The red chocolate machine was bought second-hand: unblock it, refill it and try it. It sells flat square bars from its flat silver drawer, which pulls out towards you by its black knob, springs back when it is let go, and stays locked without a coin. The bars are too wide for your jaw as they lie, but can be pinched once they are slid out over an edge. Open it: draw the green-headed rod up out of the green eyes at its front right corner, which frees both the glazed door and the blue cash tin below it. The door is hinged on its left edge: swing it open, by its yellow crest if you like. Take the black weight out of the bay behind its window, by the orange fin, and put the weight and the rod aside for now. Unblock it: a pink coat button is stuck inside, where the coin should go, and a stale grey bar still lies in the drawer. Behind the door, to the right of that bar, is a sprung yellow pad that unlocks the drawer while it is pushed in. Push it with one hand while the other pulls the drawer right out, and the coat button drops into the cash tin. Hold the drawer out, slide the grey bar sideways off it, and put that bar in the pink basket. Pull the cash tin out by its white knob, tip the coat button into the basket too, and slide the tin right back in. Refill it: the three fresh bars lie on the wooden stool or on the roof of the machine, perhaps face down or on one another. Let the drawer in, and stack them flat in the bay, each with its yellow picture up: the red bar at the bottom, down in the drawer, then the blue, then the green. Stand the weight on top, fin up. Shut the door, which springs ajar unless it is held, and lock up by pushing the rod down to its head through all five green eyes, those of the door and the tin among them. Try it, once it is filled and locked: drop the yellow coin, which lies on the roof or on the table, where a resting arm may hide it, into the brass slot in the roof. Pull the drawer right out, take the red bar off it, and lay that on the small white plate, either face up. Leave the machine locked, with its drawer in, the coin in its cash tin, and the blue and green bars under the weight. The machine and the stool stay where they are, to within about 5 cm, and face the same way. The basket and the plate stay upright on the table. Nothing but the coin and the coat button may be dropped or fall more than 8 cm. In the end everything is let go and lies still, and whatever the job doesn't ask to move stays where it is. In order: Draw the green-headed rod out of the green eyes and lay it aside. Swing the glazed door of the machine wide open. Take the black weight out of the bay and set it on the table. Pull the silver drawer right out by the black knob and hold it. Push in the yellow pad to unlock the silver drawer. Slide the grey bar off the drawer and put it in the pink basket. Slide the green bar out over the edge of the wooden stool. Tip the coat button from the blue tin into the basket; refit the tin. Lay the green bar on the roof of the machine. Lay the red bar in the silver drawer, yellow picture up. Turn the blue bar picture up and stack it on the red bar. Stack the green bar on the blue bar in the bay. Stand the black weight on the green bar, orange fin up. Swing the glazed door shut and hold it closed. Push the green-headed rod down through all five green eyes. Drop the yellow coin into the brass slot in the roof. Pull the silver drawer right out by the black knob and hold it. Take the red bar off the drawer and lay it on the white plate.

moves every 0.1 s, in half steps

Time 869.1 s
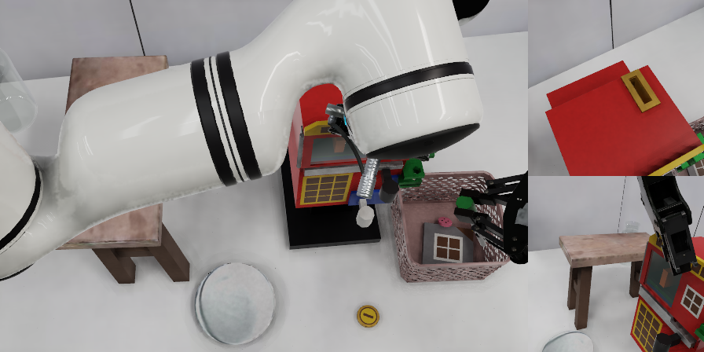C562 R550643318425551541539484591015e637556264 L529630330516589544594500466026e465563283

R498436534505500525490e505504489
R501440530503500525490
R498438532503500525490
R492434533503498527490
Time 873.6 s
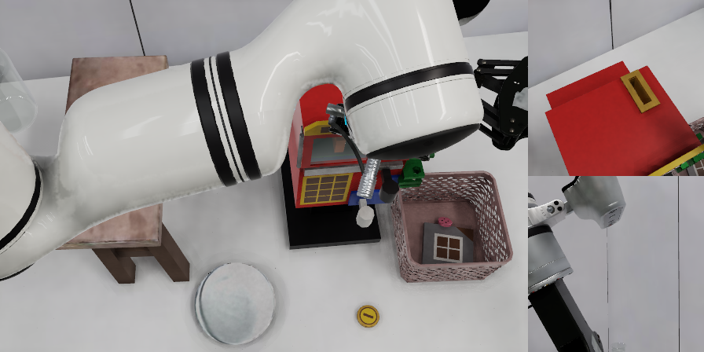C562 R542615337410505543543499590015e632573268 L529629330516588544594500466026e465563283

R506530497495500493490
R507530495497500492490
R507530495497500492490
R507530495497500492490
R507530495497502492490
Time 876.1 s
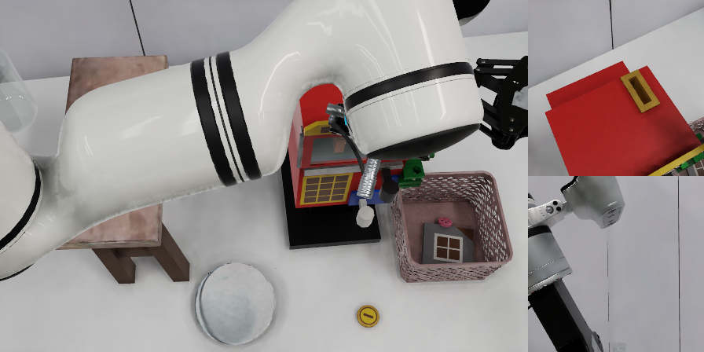C562 R542615337410505543543499591015e632573268 L529629330516588544594500466026e465563283

R507522495497502494490
R508514497495502493490
R508508497495500493490
R508502497497500494490
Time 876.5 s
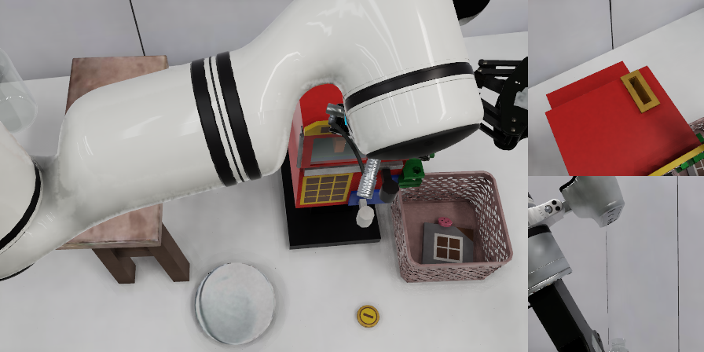C562 R542615337410508543543500590015e633571268 L529629330516588544594500466026e465563283

R506494497
R502486498
R502490498
R502496500
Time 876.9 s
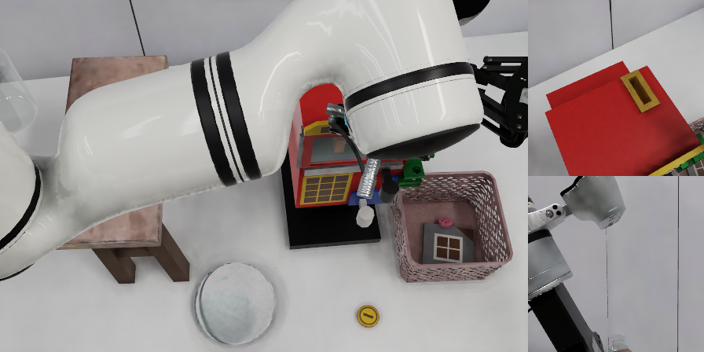C562 R543614337410510543543499590015e634568267 L529629330516588544594500466026e465563283

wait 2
R500502498
hold
R498502498500500502490
R498504498
R500504498
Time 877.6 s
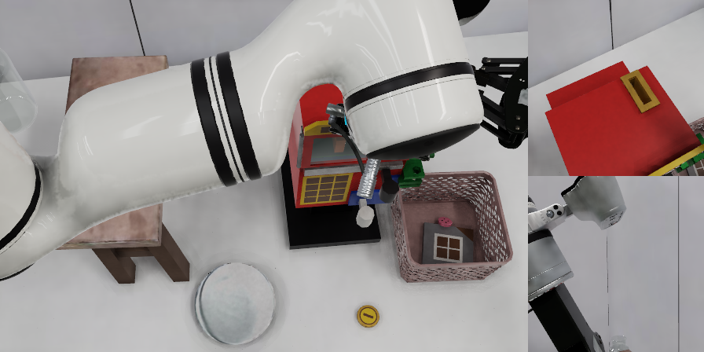C562 R542614336410509543543500590015e634569267 L529629330516588544594500466026e465563283

hold
hold
hold
R498502496
R498502496
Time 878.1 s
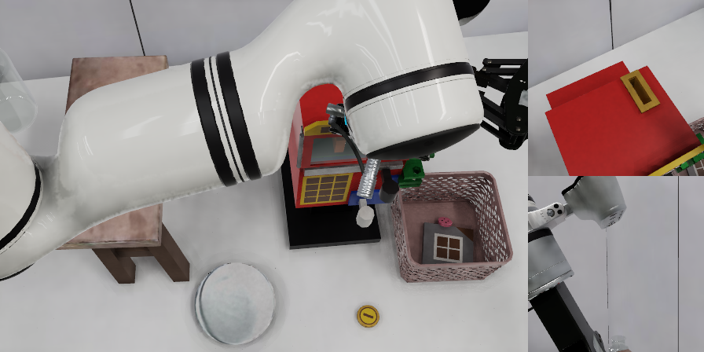C562 R542614336410509543543499590015e634569267 L529629330516588544594500466026e465563283

R498504496
R500506498
R500508500
R500508500
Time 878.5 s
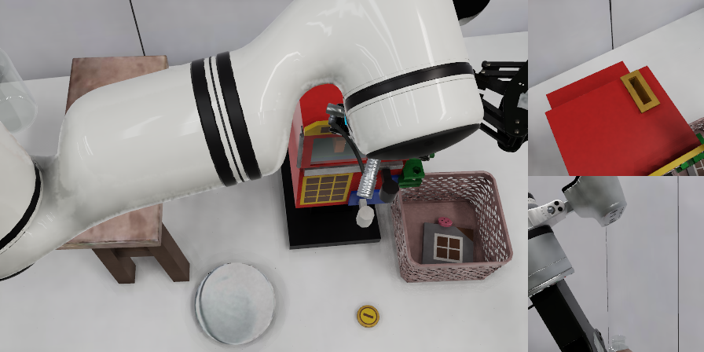C562 R542615336410509543543500590015e634570267 L529629330516588544594500466026e465563283

R498508498
R498508498
R500510498
R500510498
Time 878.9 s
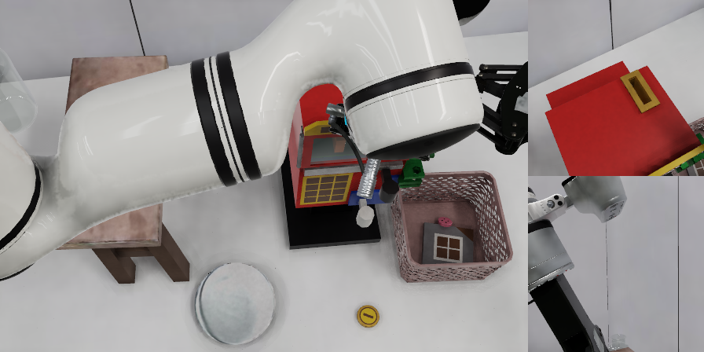C562 R542616336410509543543500590015e633571267 L529629330516588544594500466026e465563283

R500506498
hold
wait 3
R500516498
R502530500500500502490
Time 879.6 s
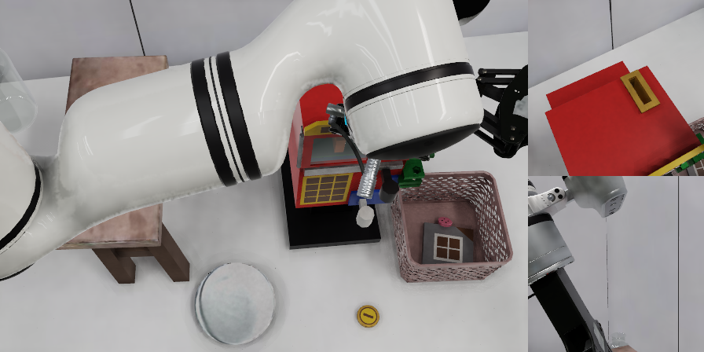C562 R542617336410509543543499590015e633572267 L529629330516588544594500466026e465563283

R500536500
R498534500
R498534498498500502490
R500534498
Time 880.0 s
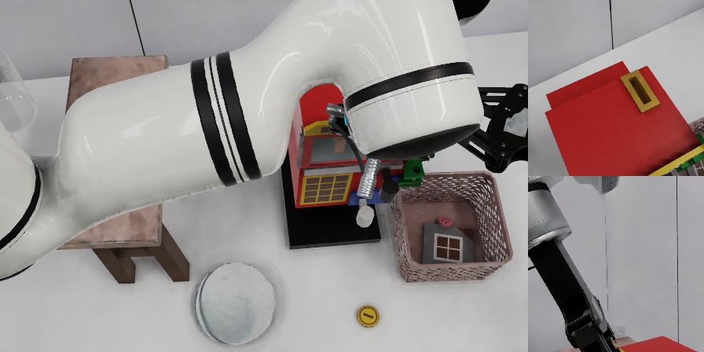C562 R543625336410508543543500590015e630579268 L529629331516588544594500466026e465563283

R498534498500500502505
R498534500e483542494
R498536500e481540494
R498534500
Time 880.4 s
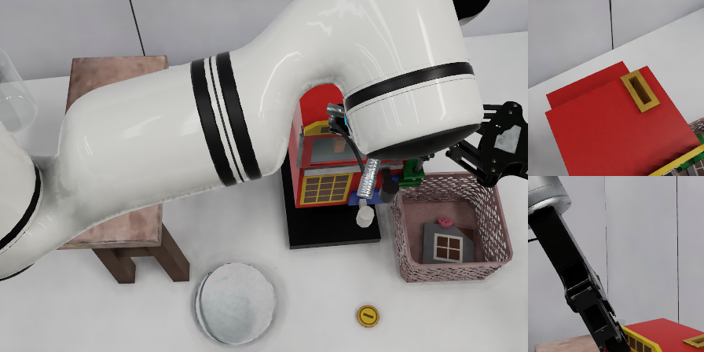C562 R543632336410507543543500590016e627586267 L529629330516588544594500466026e465563283

R496534500
R496534498
R498526500 L498500486
R498518500 L494500469
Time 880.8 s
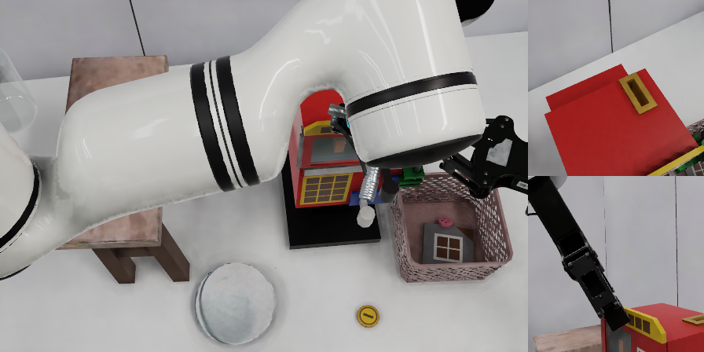C562 R543638336410507543543501590016e623591268 L529629330517588545594500466026e465563283

R498510500500500500514 L488516446496506500518
R498508500498500500514 L484530430496508502518
R498506500498500500510 L490554448496514502511
L499570470498524502500
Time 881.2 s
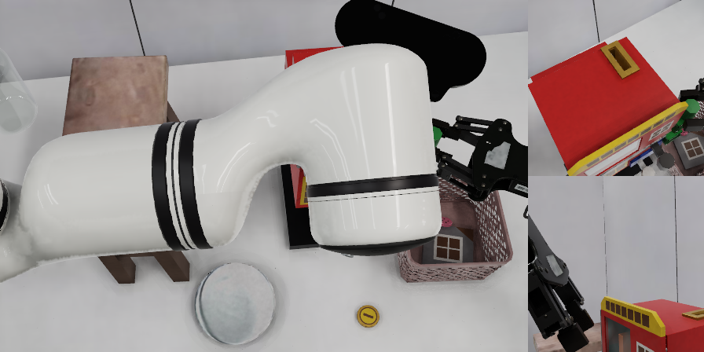C562 R543639336410507543543501590028e622592268 L528634321521587544590500457043e459568282

L505578474496524500500
L509578471496524500500
L507578473496524500500
L507576471496526500500
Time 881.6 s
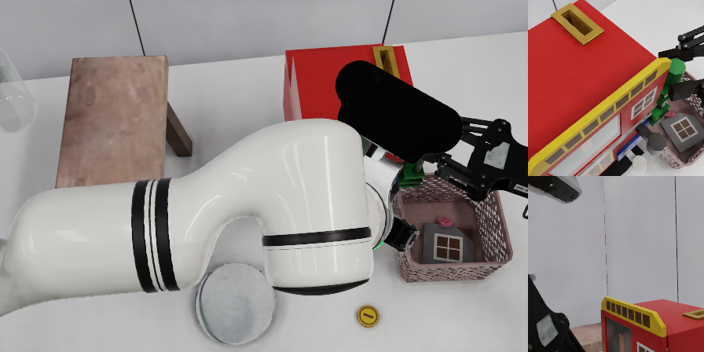C562 R543639336410507543543501590028e622592268 L530649318529587540581501441043e454576279

R517496492 L507576473496524500500
R534490484 L507576473496524500500
R544490481 L509576473494524497500e487524486
R540484485 L509576473494522497500
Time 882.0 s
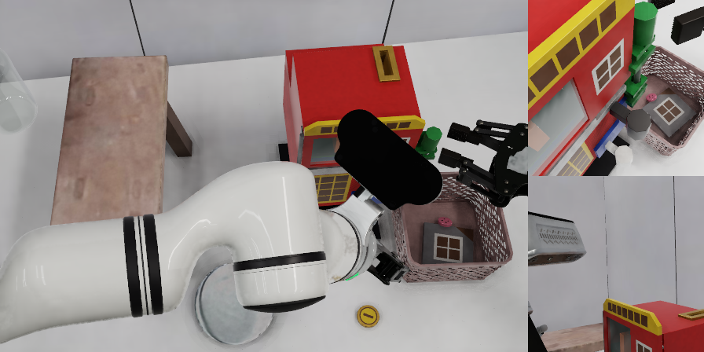C562 R548638334410507543543501590028e625590266 L532662315535587535569501428043e451582277

R534476486 L509574473496522500500
R534470486 L509574471496524500500
R531464490 L510574469496524498500
R527458493e531470475 L509574471494522497500
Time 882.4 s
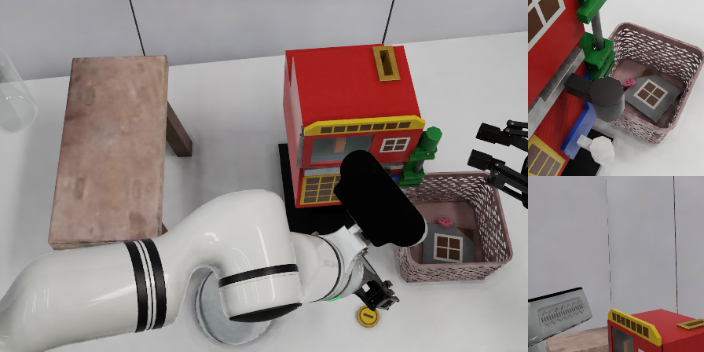C562 R554631330410507542543502590028e631584263 L533678312541587528553502415043e451587274

R523460497e527472477 L511570471494520497500
R517480494 L511542477494512497500
R508492499 L509534477494508497500
R504498502 L508536481496510500500
